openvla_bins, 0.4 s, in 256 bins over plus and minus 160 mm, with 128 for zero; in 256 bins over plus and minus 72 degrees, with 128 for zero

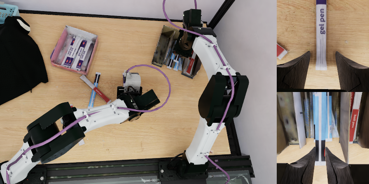R 183 -173 916, 4 -9 100, 93 37 0, 17. L -50 37 887, -16 -36 92, 99 1 17, 48. Camera 853, 15 -37 -92

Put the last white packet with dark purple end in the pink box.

125 137 157 129 128 128 1 126 129 128 128 129 128 17
